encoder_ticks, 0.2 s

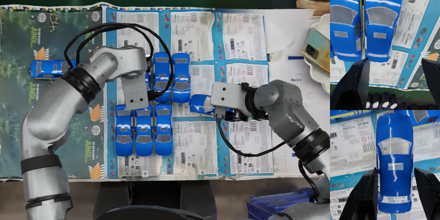R joints -52 -71 52 -9 30 33 56, 262 -155 97, 4 42 -91, 99 -14 -2, 40. L joints -90 30 -87 38 23 -35 -63, 347 54 81, 17 3 -99, -17 99 1, 59. Camera 150 3 865, 13 -3 -99, 1 -100 3
1457,1236,2640,1942,2384,2425,2682,40,1021,2387,1059,2475,2310,1646,1335,59

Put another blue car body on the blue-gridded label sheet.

1430,1256,2667,1979,2326,2343,2743,33,1041,2430,1072,2420,2290,1726,1306,60
